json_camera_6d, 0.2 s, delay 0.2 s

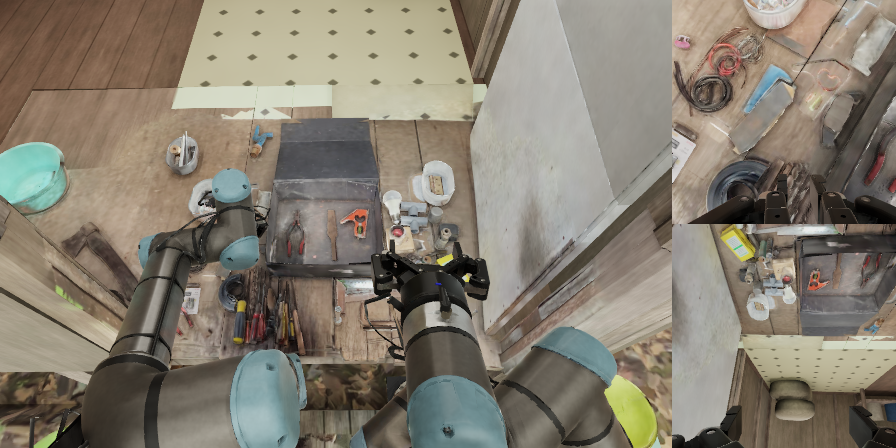R 128 33 594, 10 -46 88, -100 -4 9, 87. L -242 58 1082, -10 44 89, 84 -44 31, 22. Camera 1086, -1 -54 -84
{"right": {"position": [0.128, 0.033, 0.594], "rotation": [0.008, 0.887, 0.462, -0.995, -0.039, 0.092], "gripper": 0.087}, "left": {"position": [-0.242, 0.058, 1.082], "rotation": [-0.528, -0.783, 0.328, 0.844, -0.438, 0.310], "gripper": 0.022}}

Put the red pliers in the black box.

{"right": {"position": [0.128, 0.033, 0.594], "rotation": [0.008, 0.887, 0.462, -0.995, -0.039, 0.092], "gripper": 0.087}, "left": {"position": [-0.370, 0.139, 1.036], "rotation": [-0.743, -0.640, 0.197, 0.647, -0.611, 0.456], "gripper": 0.022}}
